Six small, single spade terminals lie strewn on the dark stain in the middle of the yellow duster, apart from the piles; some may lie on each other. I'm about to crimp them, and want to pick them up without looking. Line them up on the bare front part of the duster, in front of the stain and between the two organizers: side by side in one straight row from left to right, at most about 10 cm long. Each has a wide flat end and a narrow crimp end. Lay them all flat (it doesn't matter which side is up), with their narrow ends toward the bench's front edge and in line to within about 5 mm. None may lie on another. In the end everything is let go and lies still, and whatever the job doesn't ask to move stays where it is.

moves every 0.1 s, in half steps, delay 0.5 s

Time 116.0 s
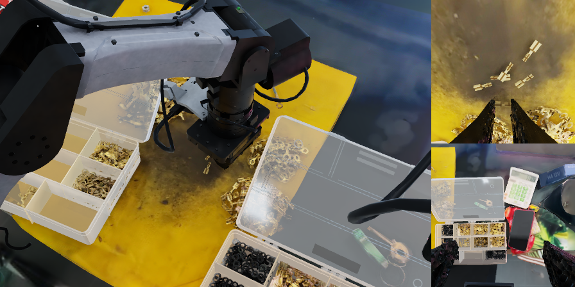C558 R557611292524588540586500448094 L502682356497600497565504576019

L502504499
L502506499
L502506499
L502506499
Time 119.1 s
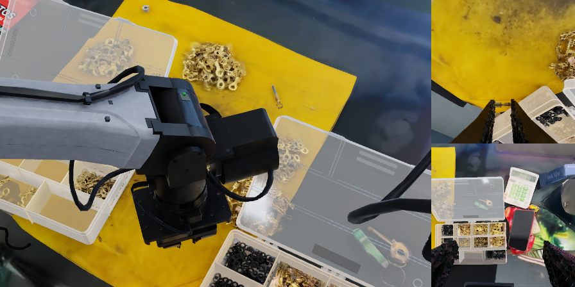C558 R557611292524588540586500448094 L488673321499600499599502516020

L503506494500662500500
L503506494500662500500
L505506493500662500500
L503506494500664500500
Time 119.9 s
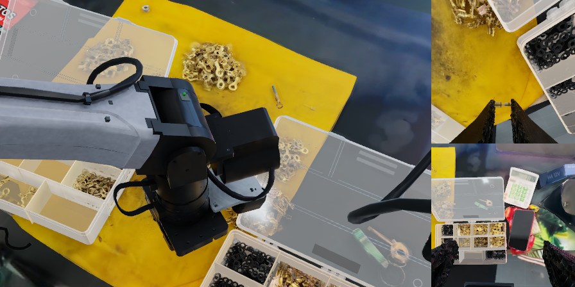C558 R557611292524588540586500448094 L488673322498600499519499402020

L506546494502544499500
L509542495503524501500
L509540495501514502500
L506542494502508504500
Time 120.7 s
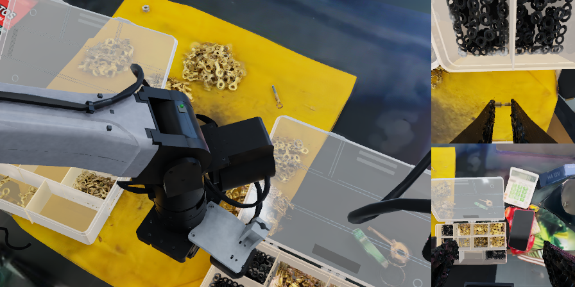C558 R557611292524588540586500448094 L488677322501600500448500415020

L502534495500504504500
L497530495500504504500
L496528493500504504500
L496526493501504506500
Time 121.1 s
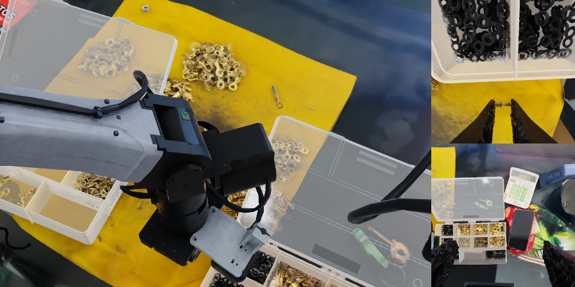C558 R557611292524588540586500448094 L488680322501600500447500415020

L496524493501504506500
L499522494500504504500
L497520495
L498514496
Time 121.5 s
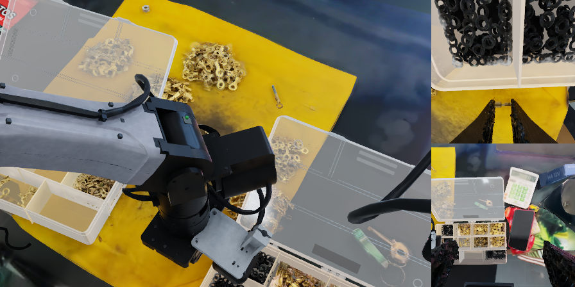C558 R557611292524588540586500448094 L489681322501600500447501415020

L499506498
hold
hold
hold
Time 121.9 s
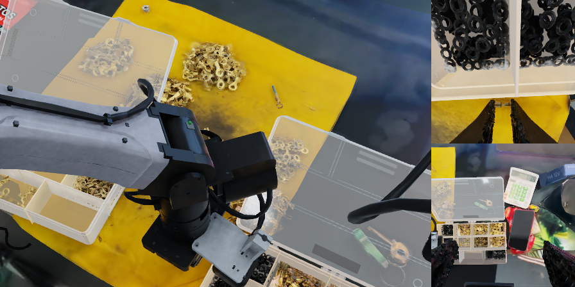C558 R557611292524588540586500448094 L488684321500600500446500416020

hold
L498500501501500502514
L498500501501500502508
hold
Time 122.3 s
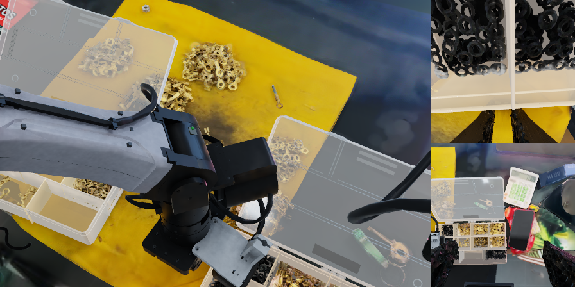C558 R557611292524588540586500448094 L489684321499600500445499416020

hold
hold
hold
hold
L504484503502500495500
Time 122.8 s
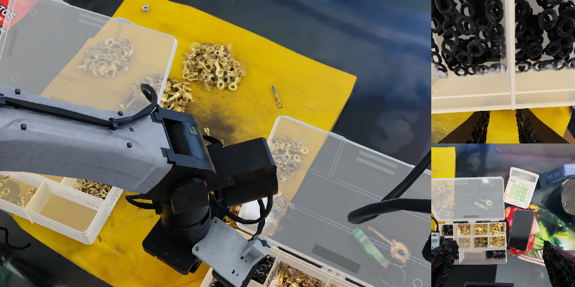C558 R557611292524588540586500448094 L489684321499600500445500416028

L508470502501500490500
L504456503500500496500
L498444501498500501500
L500444500500458500490
L505450502501416497490
L500462500501382497495
L503466501503364496500
L508466502503354494500
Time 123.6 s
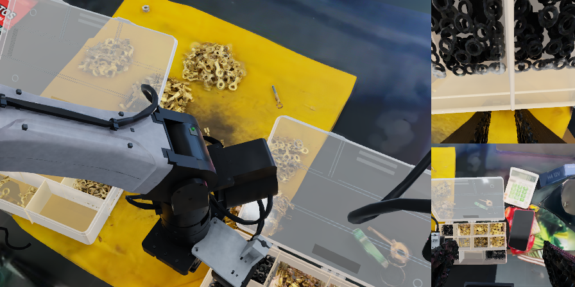C558 R557611292524588540586500448094 L488684321497600500445498416028

L511466503505348493500
L511466503505346493500
L511466503505346493500
L514466526506370494500
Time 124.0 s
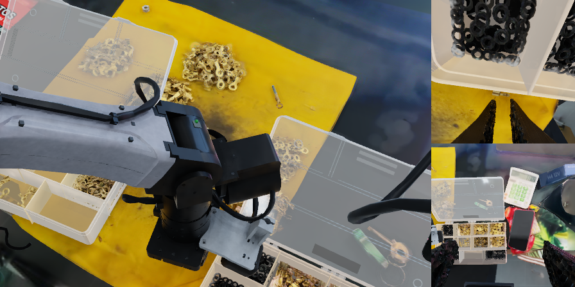C558 R557611292524588540586500448094 L487682320495600499484498401018

L516466550506394494500
L520466578507418496500
L514476597506432499500
L506488599505444504500
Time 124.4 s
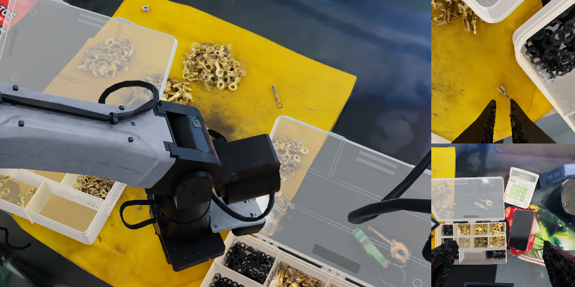C558 R557611292524588540586500448094 L487682320495600498552501415018

L501492598504452507500
L503488597504456507500
L502486595504458507500
L500486596504456507500
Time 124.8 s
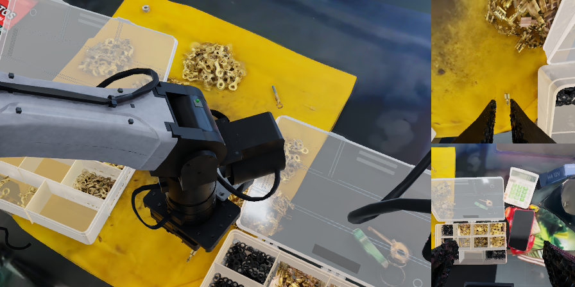C558 R557611292524588540586500448094 L491678328498600499583501445018

L496488596502456508500
L495488594502456508500
L493488591500456509500
L491488583500458509500
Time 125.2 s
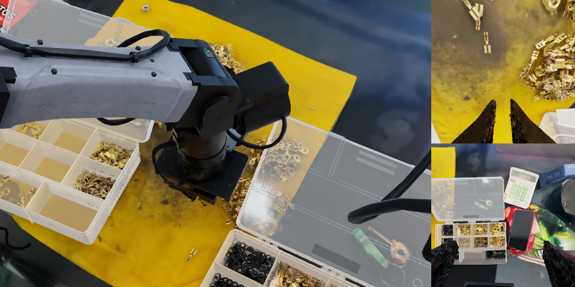C558 R557611292524588540586500448094 L493679343497600500593503463018

L488490570499460510500
L482490551499468510500
L480498538500464512500
L479502532500460512500
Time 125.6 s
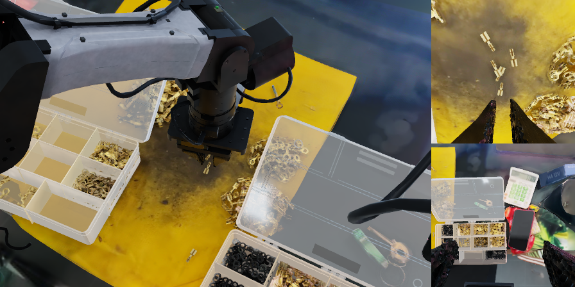C558 R557611292524588540586500448094 L496679357495600500598505482018

L483506532499458510500
L482504526500468509500
L478504519499476507500
L480504513501484506500
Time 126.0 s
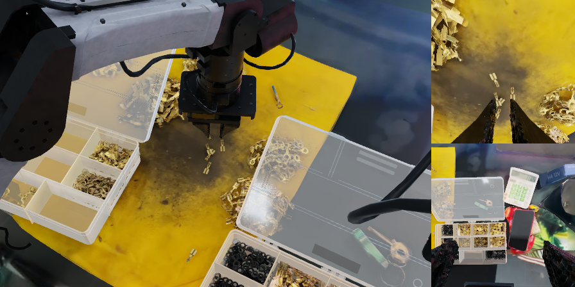C558 R557611292524588540586500448094 L497679366494600499600506497018

L483508511500488504500
L483512511500490504500
L482516512500492504500
L482518512500492504500
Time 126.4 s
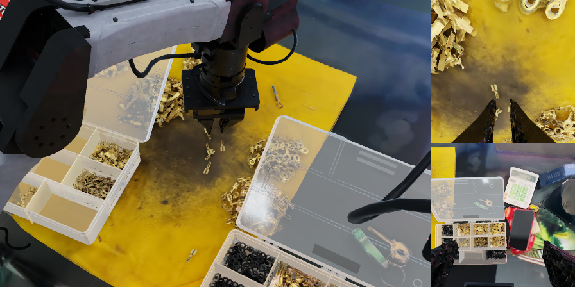C558 R557611292524588540586500448094 L497681369491600497599509510018

L484518513500492504500
L485516515502492504500
L486514517502492504500
L488510516503492501500
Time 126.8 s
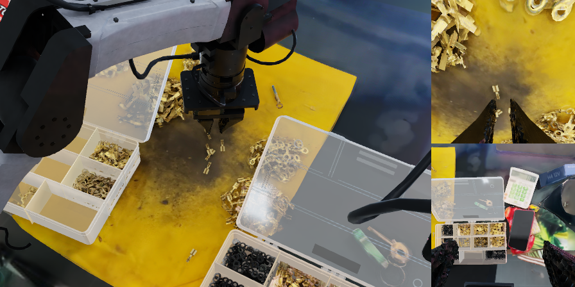C558 R557611292524588540586500448094 L497681369491600497599509511018

L486508517501492502500
L487508514501492502500
L488506516501492502500
L489506513501492502500
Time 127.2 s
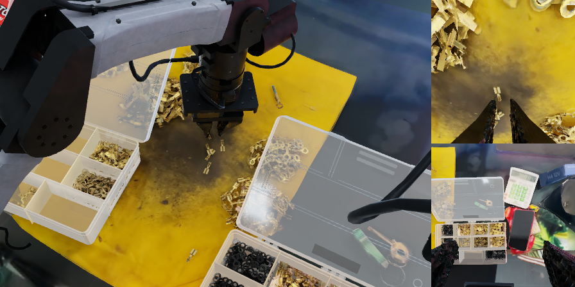C558 R557611292524588540586500448094 L497682368490599496599510511018

L493506508503494501500
L497502504
hold
hold
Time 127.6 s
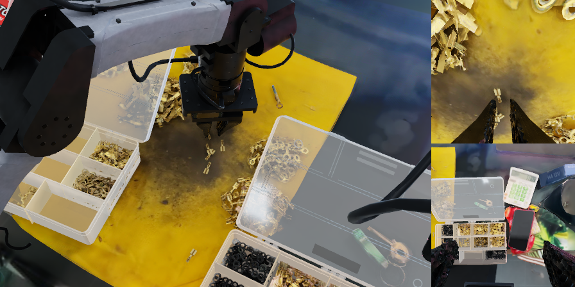C558 R557611292524588540586500448094 L496683369490599496599510512018

L503496501
L502496499
L502496499
L502496499
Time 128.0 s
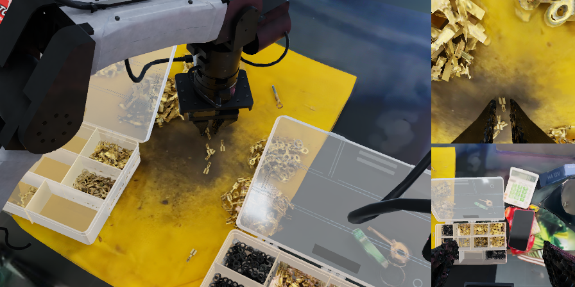C558 R557611292524588540586500448094 L495684370489599496598511515018

L502496499
L502496499
L501496497
L498506496499502503500
L495516496496502505500
L496520497496500505500
L495524496494500506500
L497522495496502505500
L497520495496502505500
L497520495496502505488
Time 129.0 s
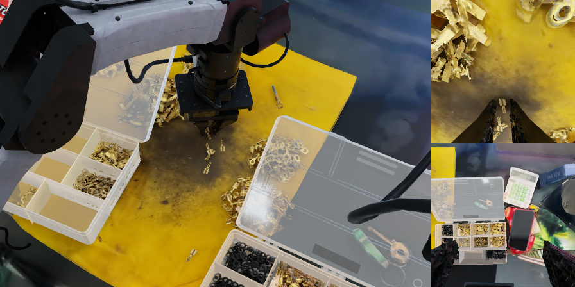C558 R557611292524588540586500448094 L495684370489599497598511515018

L495520496496500505488
L495520496496500505495
L495520496496500505500
L495518496496500505500
L495518496496500505500
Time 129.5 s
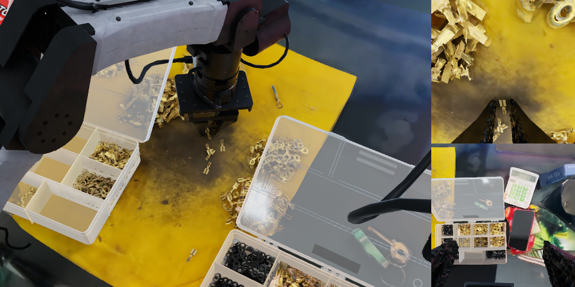C558 R557611292524588540586500448094 L495685370489599497598512515011

L500494500500500500507
L505472504504500495500
L504458503503500496500
L503444501502500499500
L503446501
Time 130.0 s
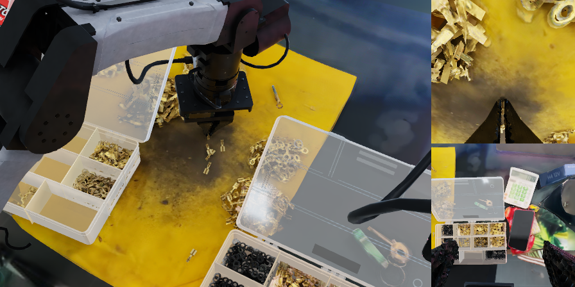C558 R557611292524588540586500448094 L495685370489599496598512515006

L500454500
L494470497
L494474497
L496474497
L497474499
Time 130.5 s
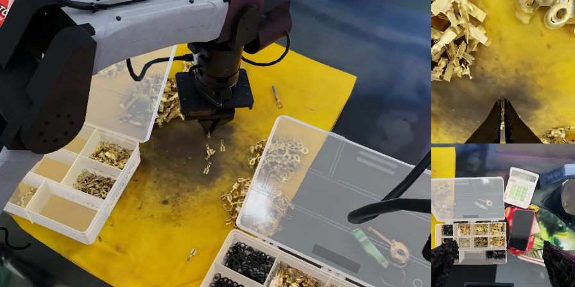C558 R557611292524588540586500448094 L496682371489599497598511515006

L500474500
L501476502
L504480503
L502482504
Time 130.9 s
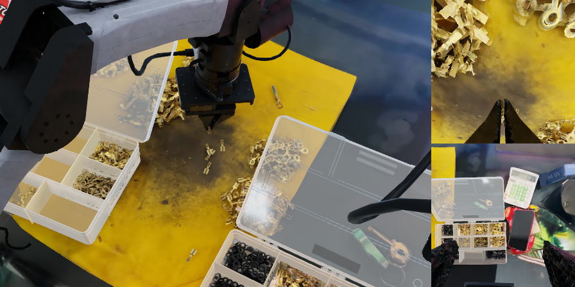C558 R557611292524588540586500448094 L495681371488599496598512515006

L504484503
L504484503
L504486503
L502486504
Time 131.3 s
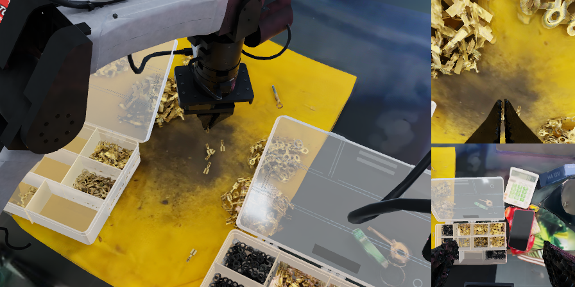C558 R557611292524588540586500448094 L494680370487599496598513515006

L502488504
L503490501
L503494501
hold
hold
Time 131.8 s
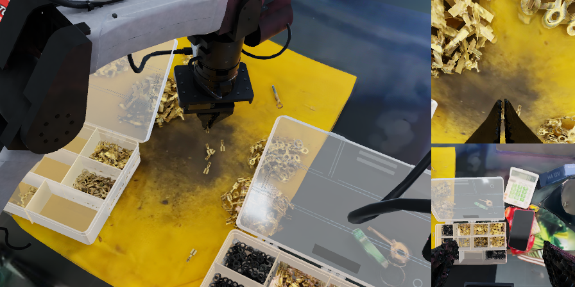C558 R557611292524588540586500448094 L494680370487599496598513515006

hold
hold
hold
hold
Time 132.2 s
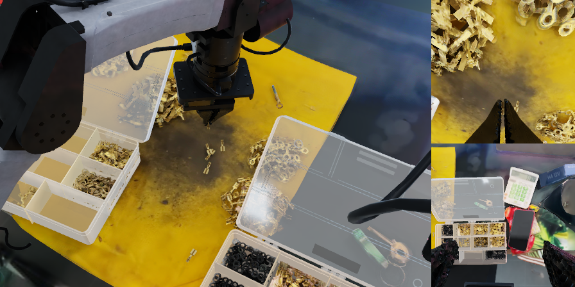C558 R557611292524588540586500448094 L495678371489599497598512515006

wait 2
L504478477499514498500
L508454452500528496500
L509454424499536494500
L508464402497542495500
L509488404498540496500
L507508409497538495500
L505518413498536492500
L504516420498534492500
L502508421498534488500
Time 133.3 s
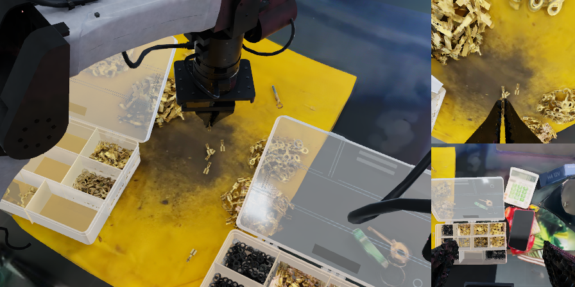C558 R557611292524588540586500448094 L495670362490600499599510504006

L498506421499534485500
L489510422498534488500
L486510421495536487500
L485512419495538487500
